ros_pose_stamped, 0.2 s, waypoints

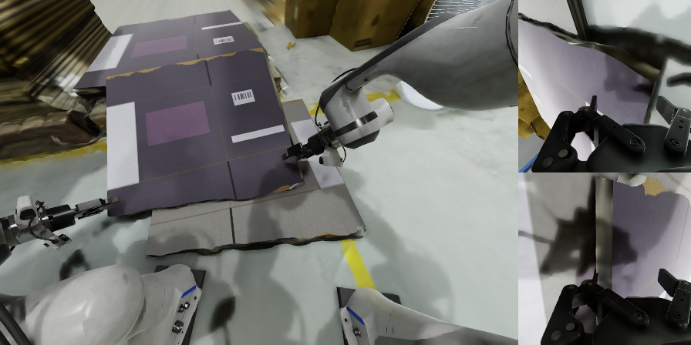R 500 -57 84, -3 70 -71, -40 65 65, 88. L 256 629 64, 64 -46 -62, -9 75 -65, 87. Camera 125 10 605, 49 9 -86, 10 -99 -5
right_pose: {position: {x: 0.5000, y: -0.0573, z: 0.0837}, orientation: {x: -0.196, y: 0.905, z: 0.372, w: 0.063}}
right_gripper: {position: 0.0876}
left_pose: {position: {x: 0.2563, y: 0.6289, z: 0.0644}, orientation: {x: -0.157, y: 0.886, z: -0.313, w: 0.305}}
left_gripper: {position: 0.0872}

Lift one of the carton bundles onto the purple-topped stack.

right_pose: {position: {x: 0.4888, y: -0.0359, z: 0.0836}, orientation: {x: -0.193, y: 0.908, z: 0.367, w: 0.059}}
left_pose: {position: {x: 0.2649, y: 0.6036, z: 0.0701}, orientation: {x: -0.160, y: 0.889, z: -0.303, w: 0.305}}
